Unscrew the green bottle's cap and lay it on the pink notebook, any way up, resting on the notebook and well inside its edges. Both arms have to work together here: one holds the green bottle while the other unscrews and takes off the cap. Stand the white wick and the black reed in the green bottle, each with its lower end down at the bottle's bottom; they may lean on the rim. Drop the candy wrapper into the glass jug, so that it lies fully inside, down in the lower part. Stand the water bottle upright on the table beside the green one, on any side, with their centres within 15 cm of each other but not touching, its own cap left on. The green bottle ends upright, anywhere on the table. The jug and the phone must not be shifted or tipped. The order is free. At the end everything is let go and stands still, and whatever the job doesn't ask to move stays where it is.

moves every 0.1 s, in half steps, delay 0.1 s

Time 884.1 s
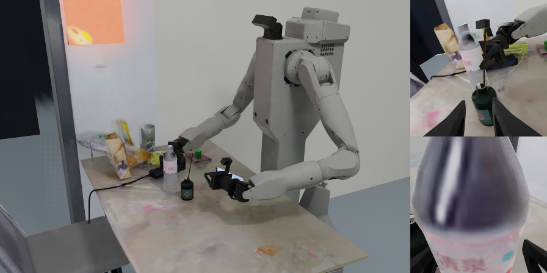C520 R456702685482517403402500518086e541677815 L502688646436500577575524562026e641670628

R503500497
R503500497
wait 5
R505496517
R506492532
R511488553
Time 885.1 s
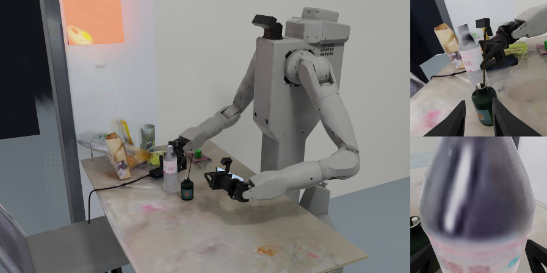C520 R458700685483516403401500517089e542677816 L502688646436500577575524562026e641670628

R505494568
R507496564
R508498543
R507498532
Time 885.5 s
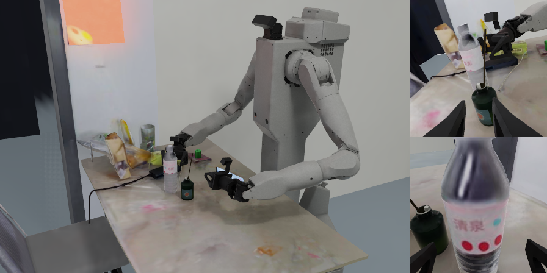C520 R458699696482517403402500518089e544675825 L502688646436500577575524562026e641670628

R508494526
R508496526
R503498527
R500498523
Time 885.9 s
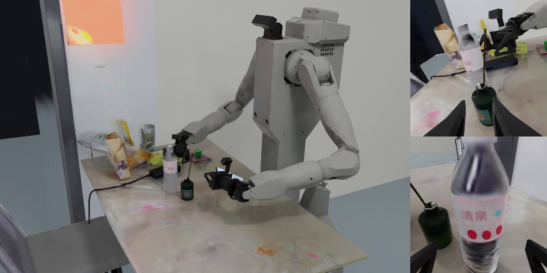C520 R460698700483517403402500517089e546674829 L502688646436500577575524562026e641670628

R502498518
R503496516
R502496518
R502496518
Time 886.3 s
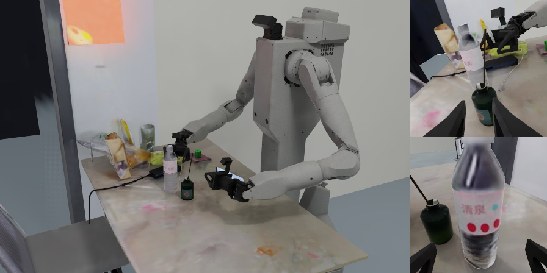C520 R461697703483517403402500517089e547673832 L502688646436500577575524562026e641670628

R500498513
R500500506
hold
hold
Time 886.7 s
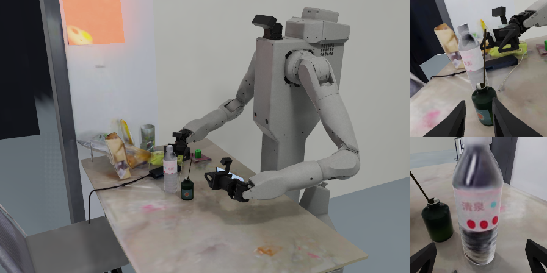C520 R461697705483517403402500518089e547672833 L502688646436500577575524562026e641670628

hold
hold
hold
hold
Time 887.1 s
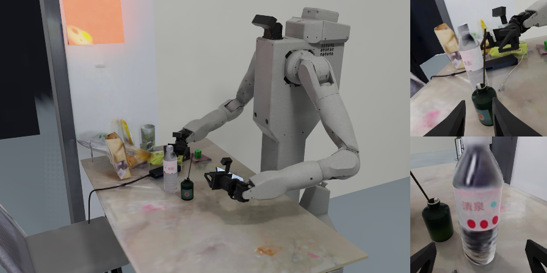C520 R461697705483517403402500518089e547672833 L502688646436500577575524562026e641670628

hold
hold
hold
hold
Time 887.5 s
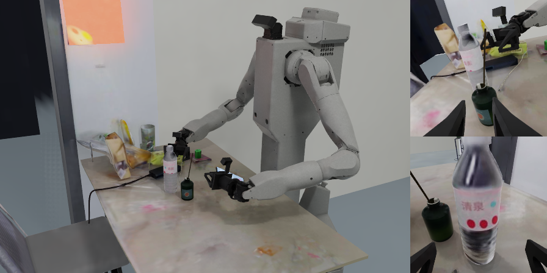C520 R461697705483517403402500518089e547672833 L502688646436500577575524562026e641670628

hold
hold
hold
hold
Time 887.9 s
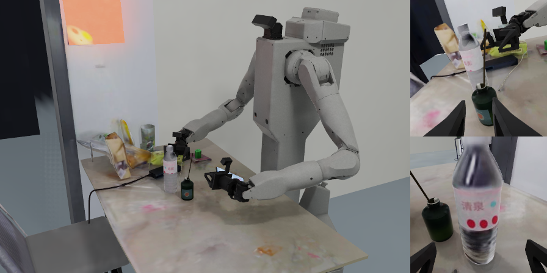C520 R461697705483517403402500518089e547672833 L502688646436500577575524562026e641670628

done
